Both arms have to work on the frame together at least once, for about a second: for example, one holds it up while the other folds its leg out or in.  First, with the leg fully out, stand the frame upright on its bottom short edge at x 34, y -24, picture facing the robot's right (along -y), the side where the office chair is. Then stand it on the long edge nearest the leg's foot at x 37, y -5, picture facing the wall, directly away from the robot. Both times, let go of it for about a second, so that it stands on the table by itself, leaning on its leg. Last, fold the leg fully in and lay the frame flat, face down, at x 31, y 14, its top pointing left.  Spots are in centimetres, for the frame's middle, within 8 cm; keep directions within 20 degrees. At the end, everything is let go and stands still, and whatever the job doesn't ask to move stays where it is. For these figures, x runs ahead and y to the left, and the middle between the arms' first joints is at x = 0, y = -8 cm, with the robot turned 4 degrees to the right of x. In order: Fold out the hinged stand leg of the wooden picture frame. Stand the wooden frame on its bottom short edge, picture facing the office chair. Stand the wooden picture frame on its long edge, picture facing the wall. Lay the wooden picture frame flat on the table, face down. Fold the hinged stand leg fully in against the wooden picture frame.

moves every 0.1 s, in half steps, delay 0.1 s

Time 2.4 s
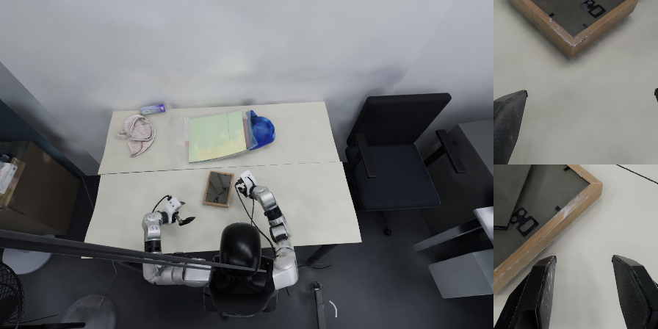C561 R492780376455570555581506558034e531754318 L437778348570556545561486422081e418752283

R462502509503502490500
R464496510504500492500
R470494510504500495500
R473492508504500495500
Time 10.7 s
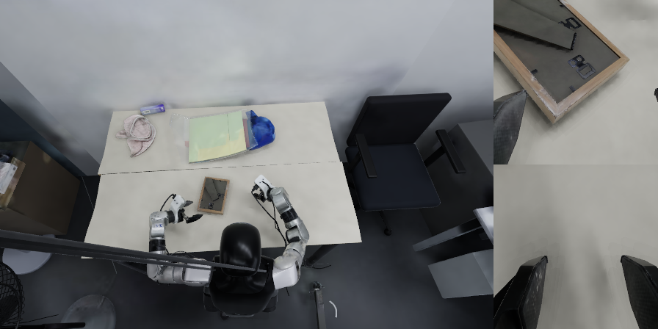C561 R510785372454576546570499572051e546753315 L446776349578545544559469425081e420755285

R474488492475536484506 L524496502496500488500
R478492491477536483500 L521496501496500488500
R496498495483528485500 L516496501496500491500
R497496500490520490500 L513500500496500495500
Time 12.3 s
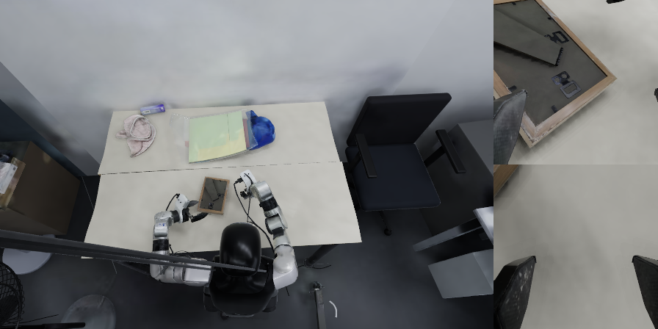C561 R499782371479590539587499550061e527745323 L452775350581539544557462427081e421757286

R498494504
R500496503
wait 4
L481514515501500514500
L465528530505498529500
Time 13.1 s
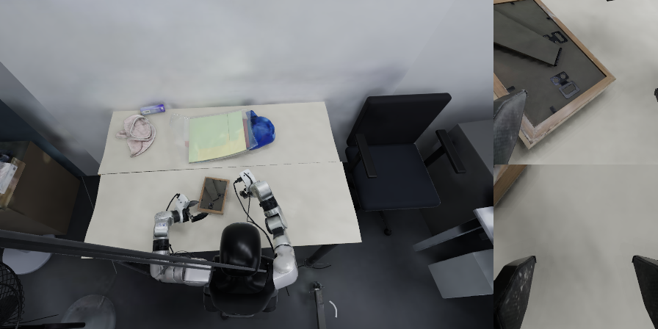C561 R498781371478589539587500550061e527744323 L452775350581539543557462427081e421757287

L445536547504496542500
L439534555506494544500
L447526543503494533500
L448526540503496533500
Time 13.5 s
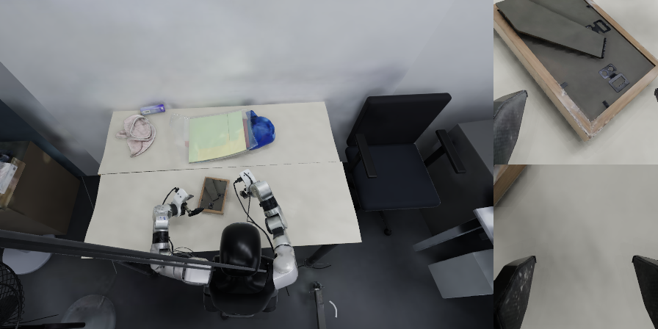C561 R498781371478589539587499550061e527744323 L445779359571552546564477427081e421754293

L442526547502496536500
L452520542502496532500
L455524537499496528500
L458522540499496526500
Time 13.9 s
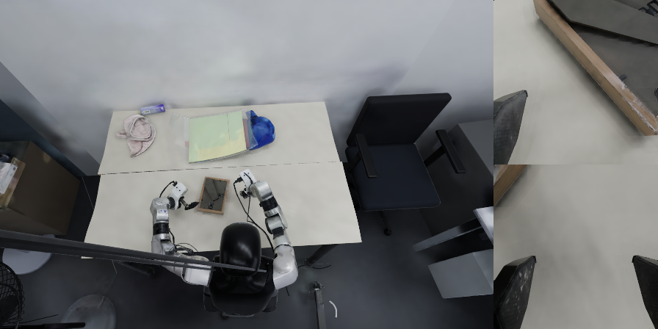C561 R498781371478589540587499550061e527744323 L438782367561562549569490428081e423751301

Re511494501 L468532534500500520500
Re512492503 L483548513497502512500
R498502497 L505550494498510507500
R495504496 L521538489499518506500
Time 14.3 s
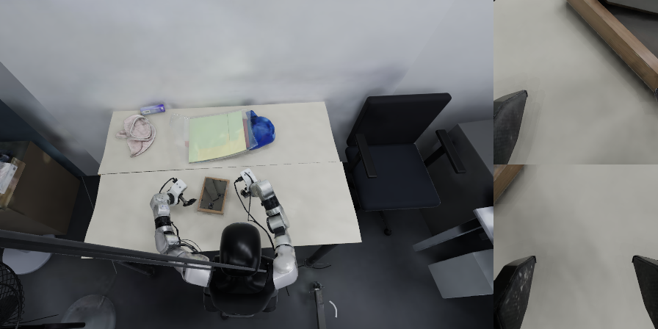C561 R499781372478589541587499549061e529743323 L434787372555567549569496428081e426750307

L540520490501524504500
L549514488499526506500
L558502491501530504500
L563500490500530503500
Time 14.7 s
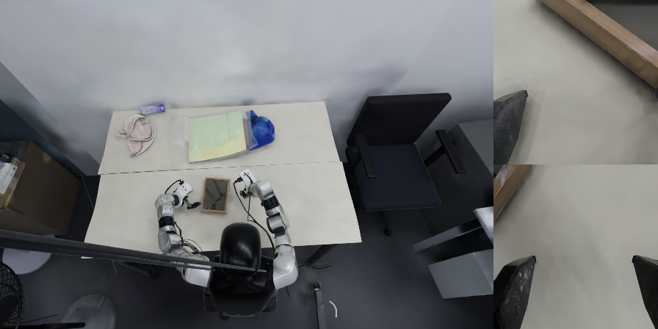C561 R498781371478589540587499550061e529743323 L439791370559568543562496421081e428751307

L561502488498530504500
Re514492502 L563498490501530504500
Re515492503 L563498490501530504500
L564498491500530503500
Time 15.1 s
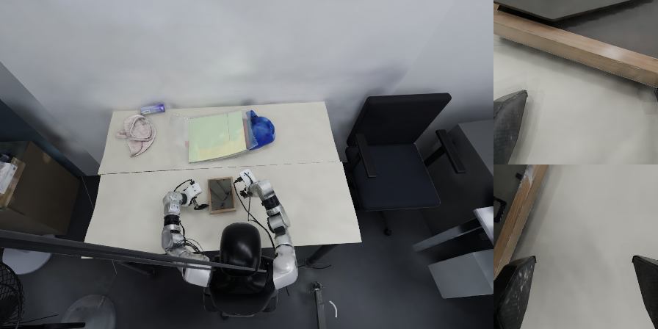C561 R499781372479589540587498549061e529743324 L451791368566568531546497411081e430753309

R495502496 L564498491500530503500
L561500491501530504500
L558502491501528504500
L560500492501526504500
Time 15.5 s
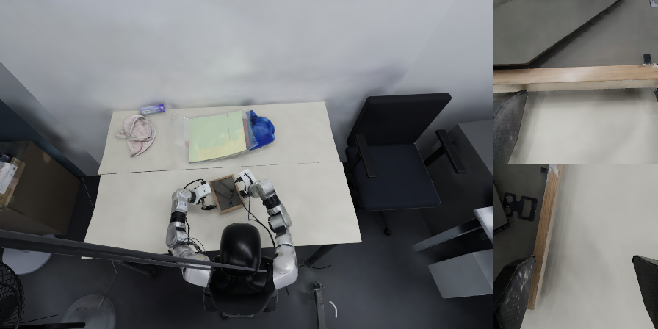C561 R498781371478589540587499550061e530742324 L462791366570569520531497405081e433753311

L550498500500518503500
Re514492502 L538500504500512503500
Re514490502 L508490501500506503500
L485478497
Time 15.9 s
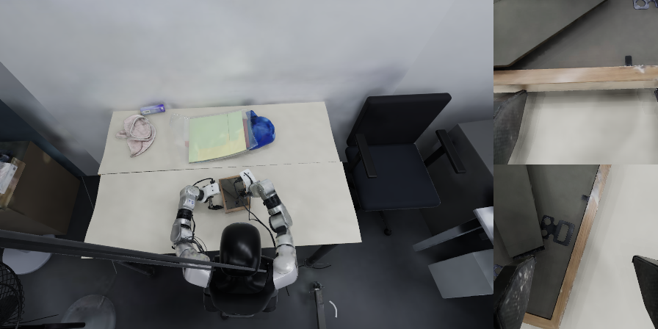C561 R499781372478589540587499550061e531742324 L470791366571569513521496402081e436753314

R496500498 L463456491502500499500
L455442487500498493500
L467450490500498493500
R486498498500490500500 L473450491495494484500e469478489
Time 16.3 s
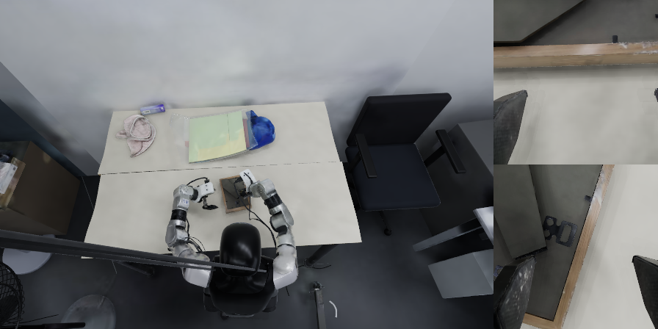C561 R499781371478589540587499550061e532741324 L464785364571569513522496402081e432751312

R472500496500480500500 L469452486491490474500e467478483
R459502496502472499500 L459456479487484467500
R453506498502470499500e480468507 L463468475485484461500
R450506498502472499500e472468506 L460470478486482463500
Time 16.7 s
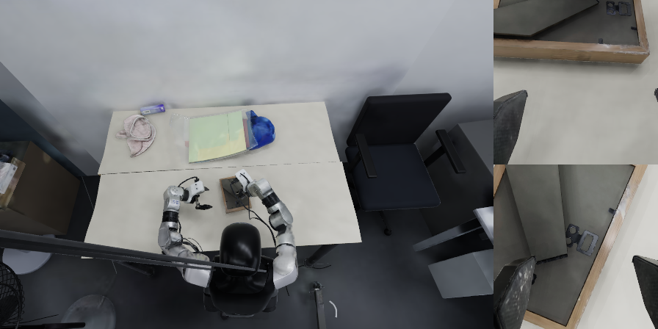C561 R493780371473589537580499560061e530738325 L458778361580559514527486405081e427748309

R456508498500476500500 L461470485490484467500
R466510498497480500500 L467474490492486473500
R477506503499488498500 L473484491495490481500
R488506507500494497500 L474492489499494488500
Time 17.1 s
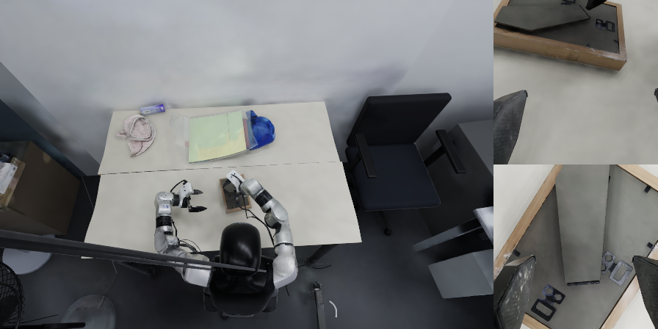C561 R485780370467588533571500571061e526734326 L453775358587546517531474408081e425749306

R492506506500496497500 L476496491500496493500e487486493
R495504506 L480496493499496496500e488484494
R495502506502498499500 L481500492498496497500
R495502506 L487502493499498496500
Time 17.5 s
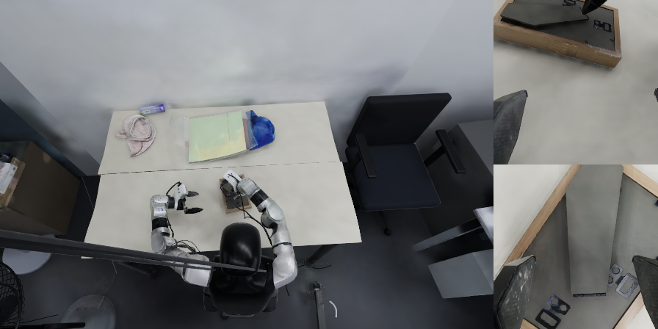C561 R482781370466588531568500574061e522732325 L449774356590540519532471410081e423748304

R492500506502496499500 L481502492499496496500
R496502505 L485500494
R504502505 L490498497
R506502505 L493496500
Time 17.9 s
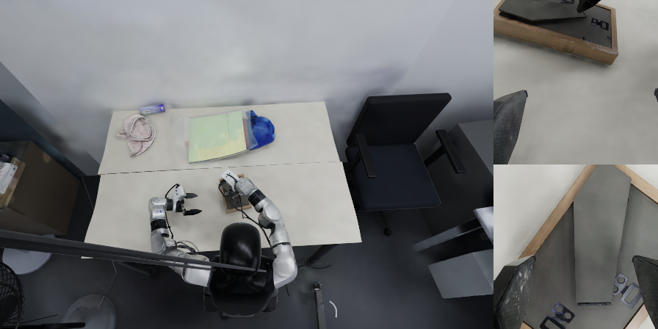C561 R481781371464588531566500575061e519731325 L447775355590538520532469411081e423748304

R505502504 L493496500
R505502504 L493496500
R505502504 L493496500
R505502504 L496498501
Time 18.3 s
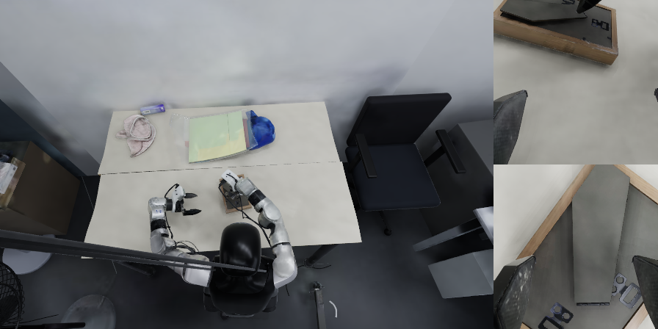C561 R481781371465588531566500575061e519731325 L447775355590538520533469411081e423748304

R505500504
hold
hold
hold
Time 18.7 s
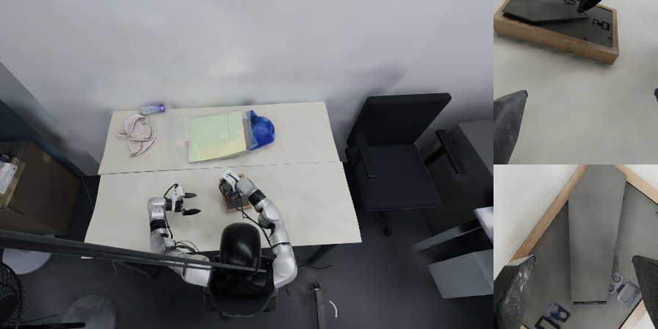C561 R481781371465588531566499575061e519731325 L446775355590538520533470411081e422748304

R501504504502502503500
R499508508504502505500
R497512510505500506500
R496512511506500508500
R497516510504500509500
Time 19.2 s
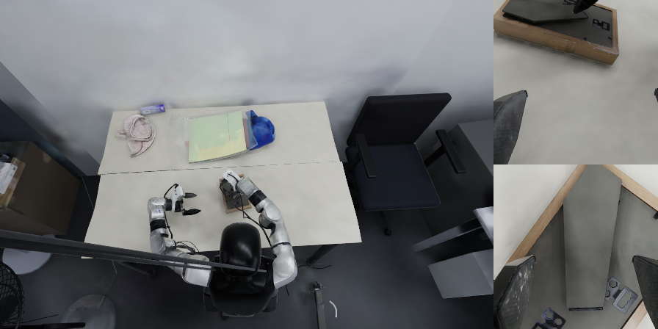C561 R481782373463587533566499575061e520732325 L446775355590538520533470411081e422748304

R497512510506500508500
R498514507504500505500
R498516504
R498514501
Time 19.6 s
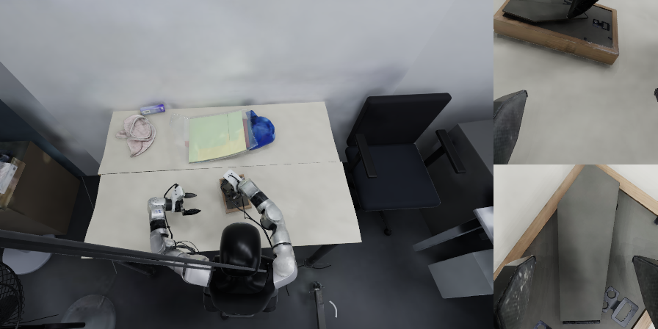C561 R481784374461585536566499575061e521735325 L446775355590538520533470411081e422748304

R500518497
R499520496
R498518494
R496518495
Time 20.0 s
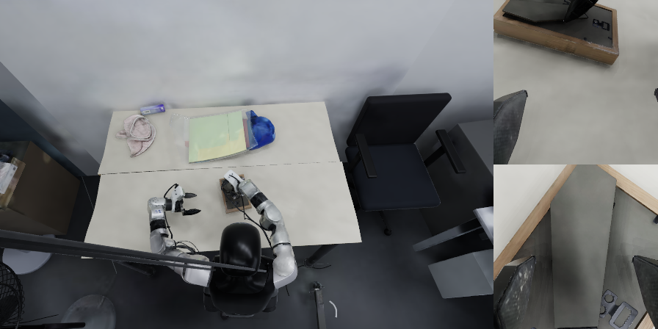C561 R481786375461584537567498574061e521736325 L446775355590538520533470411081e422748304

R499520496
R499518498
R500520497
R502526493
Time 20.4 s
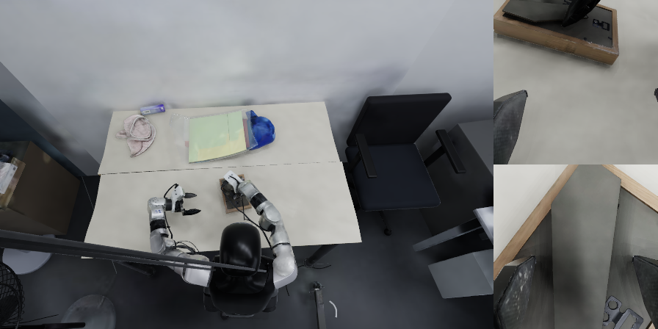C561 R481787375460584537566499575061e520736325 L446775355590538520533470411081e422748304

R500500500500500500500
R500500500
hold
hold
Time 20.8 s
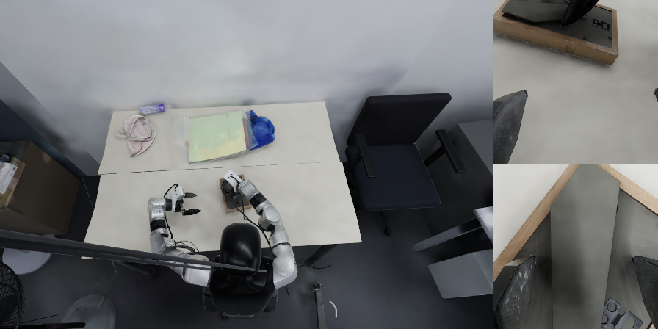C561 R481787376460583538567499575061e519736324 L446775355590538520533470411081e422748304

hold
hold
R499502498500500500470
R499502498500498500470
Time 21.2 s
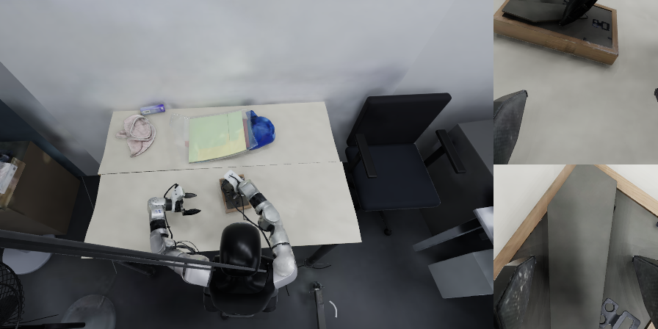C561 R481788376460583538567499574061e519736324 L446775355590538520533470411081e422748304

R499502498500498500481
R502502499500500500493
R503502500500500500493
R502502499500500500494
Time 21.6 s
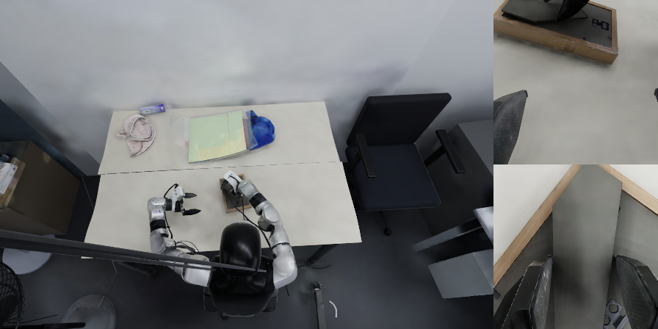C561 R480787375459583537566499575038e519736324 L446775355590538520533470411081e422748304

R494490505505500506504
R486476511510500513490
R489472511517500522490
R490468507523500530504
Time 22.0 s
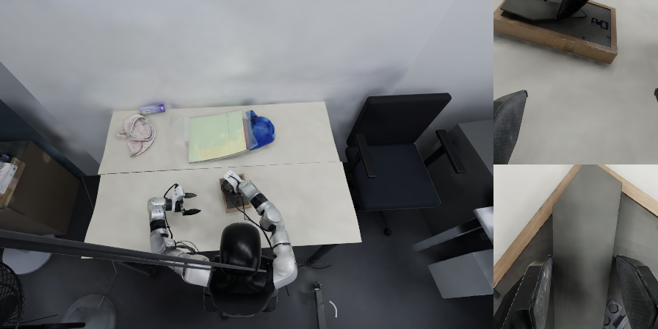C561 R480787376457581539566498575038e522738324 L446775355590538520533470411081e422748304

R490464500528498534500
R486462495530498535500
R488462494530496535500
R489460496528496537490
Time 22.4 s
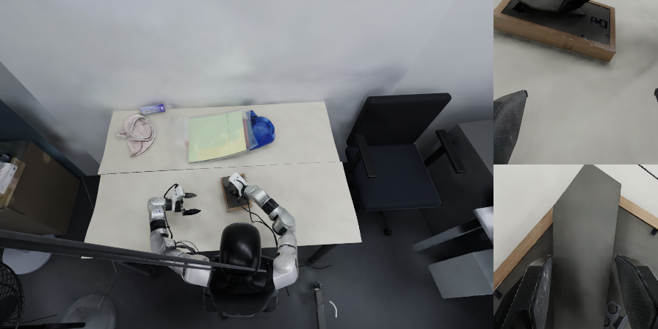C561 R482785376446567550567498575038e534745322 L446775355590538520533470411081e422748304

R492458496530498535490
R496460495531498537504
R498464494528498534500
R501470494524498532500
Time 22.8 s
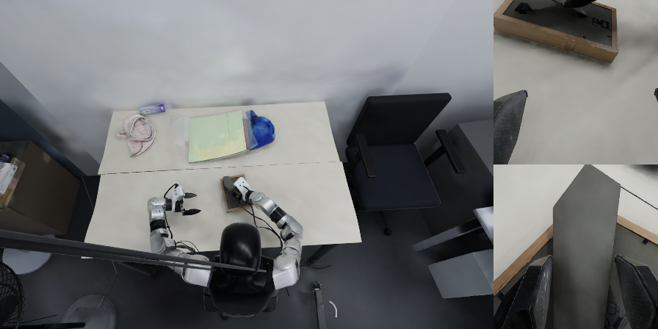C561 R482783375436551558567498574038e542752317 L446775355590538520533470411081e422748304

R501480494515498519500
R502488496507500510500
R503498498
R502498499500500503514
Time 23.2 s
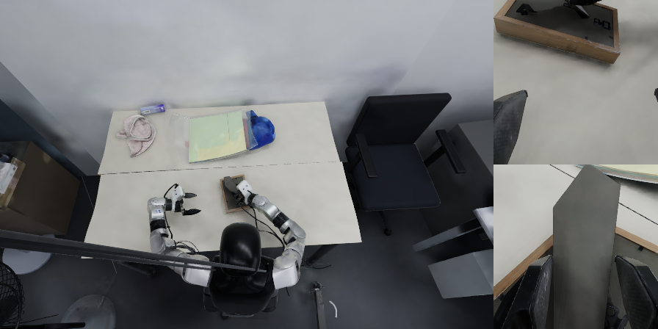C561 R482781374431538562566499575038e545756313 L446775355590538520533470411081e422748304

R502498499500500503513
R503496500500500503509
R501492502
R501492502
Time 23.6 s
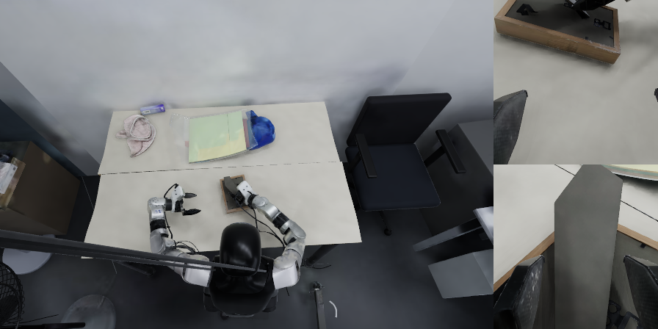C561 R482782373431538561566499575050e545756313 L446775355590538520533470411081e422748304

R501492502
R500492503
R500490503
R500494503
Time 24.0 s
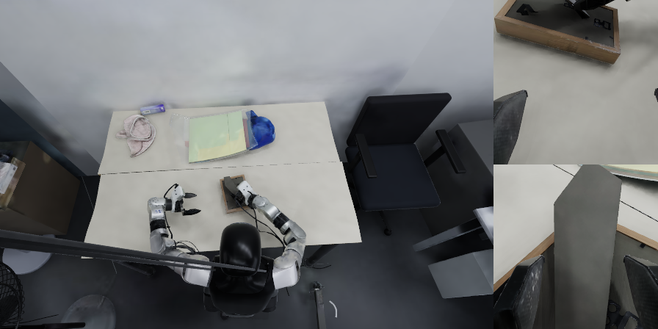C561 R483782373431538562566499575050e545756313 L446775355590538520533470411081e422748304

hold
hold
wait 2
R497506502493500490500
R494512505486500485500
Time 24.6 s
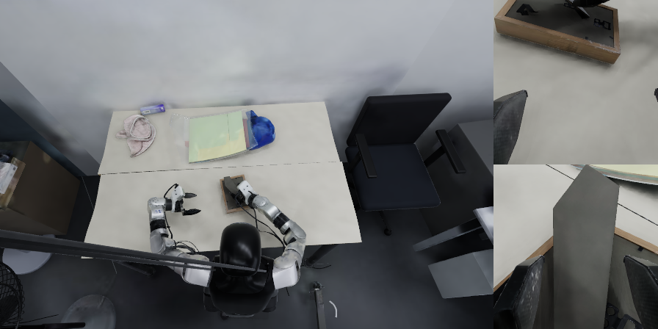C561 R482781374430537562566499575050e544756313 L446775355590538520533470411081e422748304

R491516504483500481500
R488522501480500480500
R491524502480500477500
R491524502480500477500
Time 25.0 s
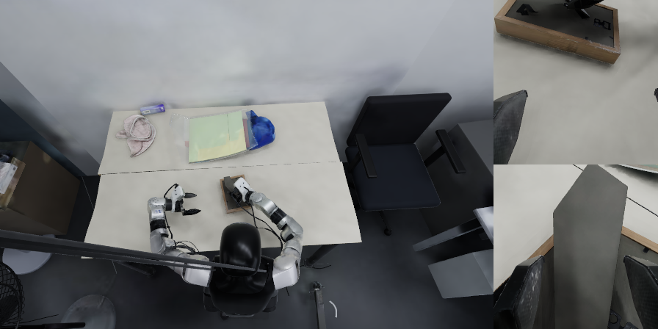C561 R481782375434548558565499576050e541753317 L446775355590538520533470411081e422748304

R497520500485500484500
R502514499490500490460
R503508498496500495460
R499504498499500498462
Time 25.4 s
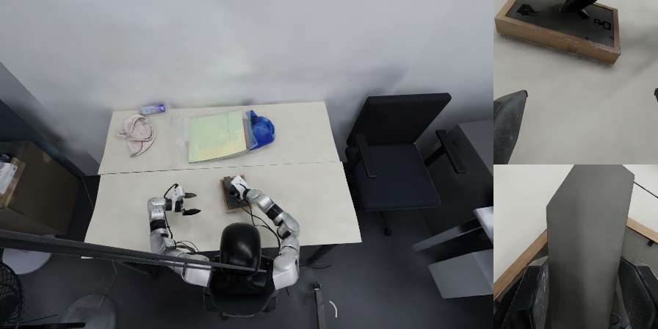C561 R480784375439557555566499575039e538750319 L446775355590538520533470411081e422748304

R498502497499500498462
R498502497499500498462
R498502497
R498502497
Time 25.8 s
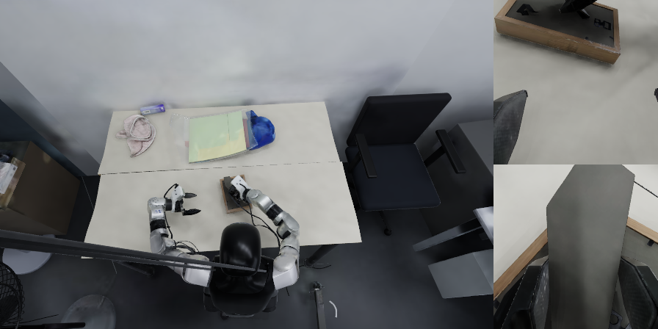C561 R480784375439558555566499575039e538750319 L446775355590538520533470411081e422748304

hold
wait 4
R495478504511498511490 L510494503496496495500
R492456506521500524490 L516486505493490488500
R500438507530502535490 L532482503489486483500
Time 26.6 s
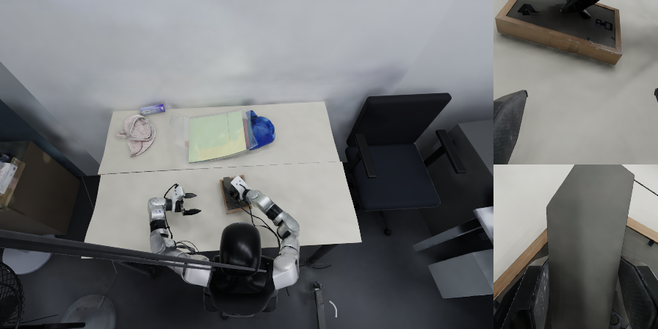C561 R480784375438556555566499575039e539751319 L447775355590538521534468412081e422748303

R509426508535506539490 L540478500491486482500
R527424509535514539490 L546478498491486482500
R536426508534520537490 L547476499493486480500
R548430504530528535490 L547476499493486480500
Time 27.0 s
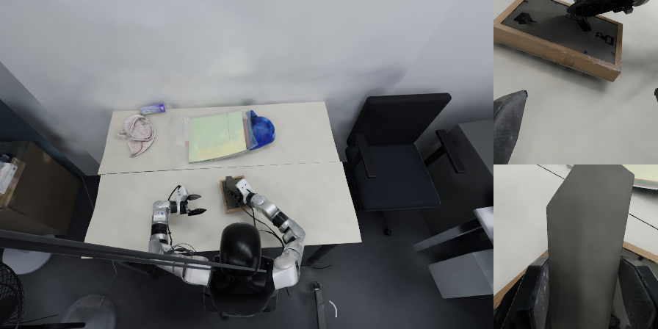C561 R482778374431536564569502573039e545756313 L453773354591531527538458418081e420749298

R553428500531530537490 L547474499493486480500
R558426493531532537490 L549476498493486480500
R561426491530534535490 L550476497493486480500
R564424489530534535490 L548476496493484480500e499510478
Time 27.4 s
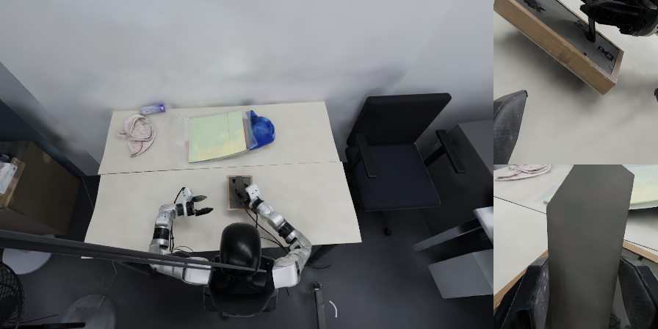C561 R490772372440516578580508560039e550762304 L460771354591525533542450424081e420751294

R565426486528534534490 L548476496491484479500e500512480
R568430483530534533490 L546476495491486479500
R568432481529534531490 L548480494491486479500
R568438481529536531490 L546478495493486480500
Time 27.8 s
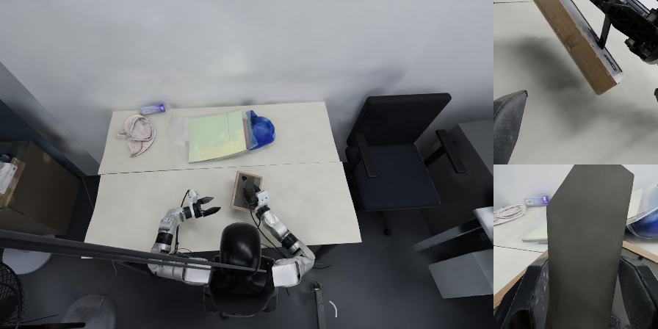C561 R500765369455498590588516544039e553766295 L468768353590518541543442431081e420754291

R565440480527536532490 L546478495491486482500
R567448479527536532490 L546478495491486482500
R564454479526534528490 L542480493491486482500
R545464483522524519490 L531484494495492486500
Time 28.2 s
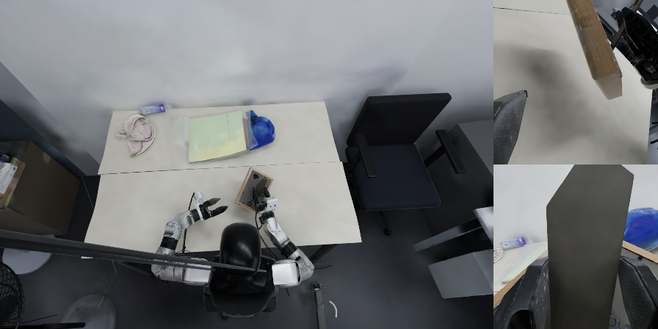C561 R509759367474483595592526530039e552769288 L474766352587513547543435438081e422758288

R532472486518518514490 L530484493495492486500
R523484485513514510490 L531488494495492486500
R521490484510512510490 L531486494493492485500
R514488489509508506490e486508485 L525488493497494490500
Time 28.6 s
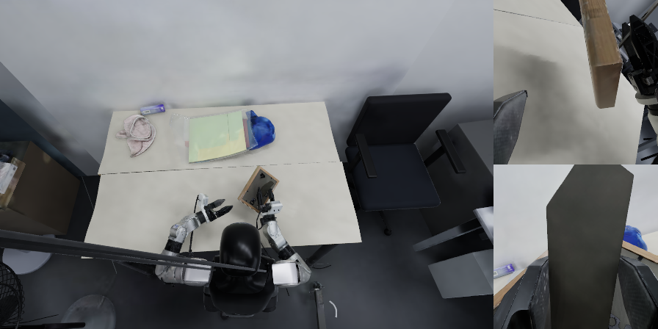C561 R515756365489474596592534520039e549771285 L480764352585508552542429443081e425761286

R507488492508504504490e490506490 L523492490497496492500
R505490494507502500490 L523494490498498494500
R504494495 L523496490498498494500
R502492493 L523496490498500494500
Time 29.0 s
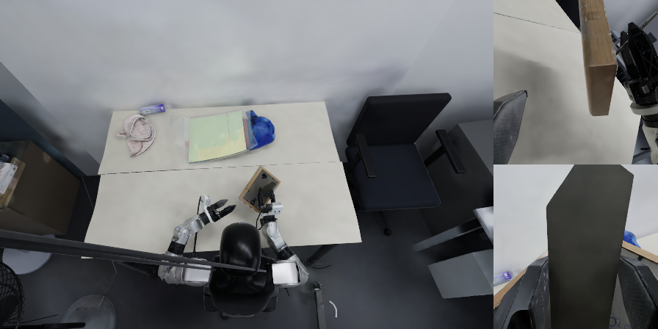C561 R516755364492472596592535518039e547772283 L483763351583507555542427446081e427763285

R504492495 L521496489498500494500
R502494496 L516496491
R500494497 L512496493
L508498494
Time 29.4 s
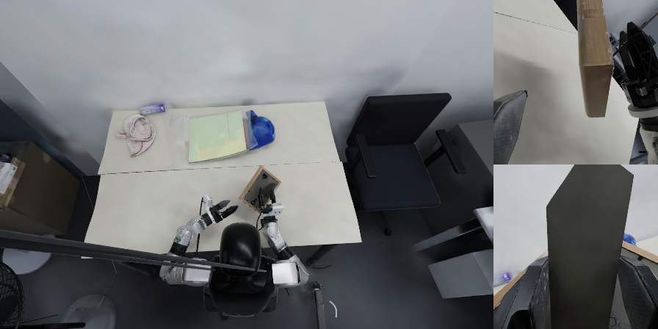C561 R516754364492470595592535518039e548772283 L485763350583506556542426447081e428765285

L508498494
L506498495
L508498494
L505498496
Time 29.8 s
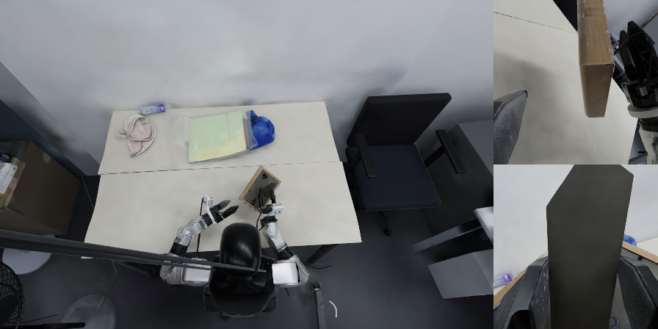C561 R516754364492470595592535519038e548772283 L485763350583506556541426447081e428765285

L503498498
hold
hold
L523500510498500497484
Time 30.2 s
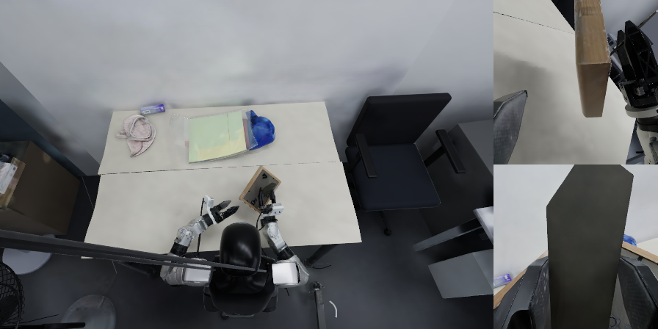C561 R516754364492470595592535519038e548772283 L486763350583505555540426447081e429765285

L541500521498500494484
L552502528498500494490
L546508528498498497500
L529510518
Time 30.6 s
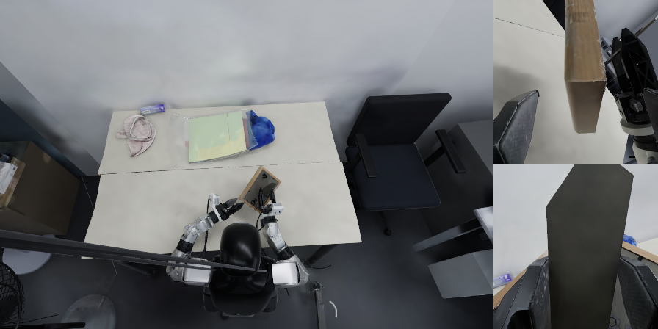C561 R516754364492470595592535519038e548772283 L493762353583502555536423447065e433767289

L523508517498498501488
L522506516500500503488
L521502514501500502493
L517504512
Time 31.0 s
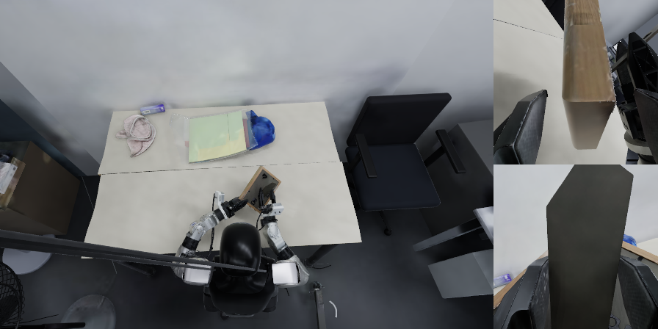C561 R516754364492470595592535519038e548772283 L497762356583502556536422448054e437769292

L515502513
L517500512
L514502512
L510502507500500503460
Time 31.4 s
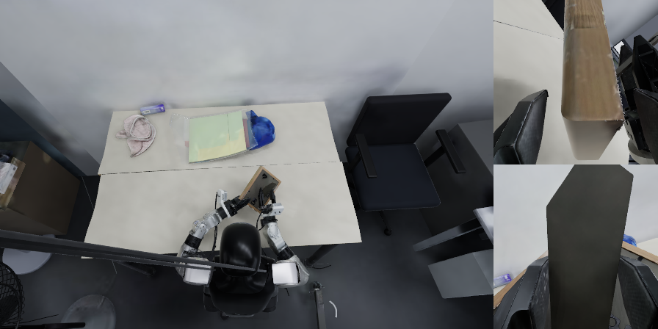C561 R516754364492470595592535519038e548772283 L500763357583502556536422448053e439769294

L505500504501500502460
L503500500501500502460
L504496499503502500473
L506496498503502500473
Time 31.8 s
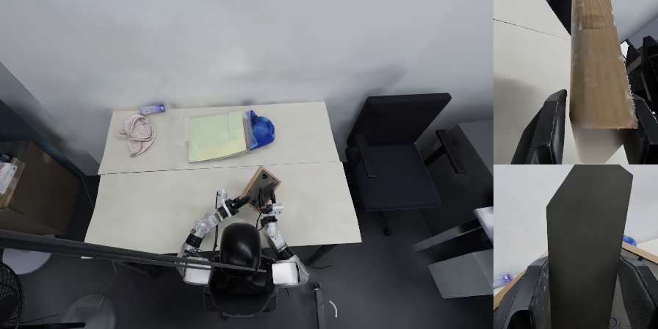C561 R516754364492469595592534519039e548772283 L500764358582503557538423449028e439769295

L506496498503502500473
R500502497 L506494498
R502500493501500502490 L503494498
R503500490 L503494498
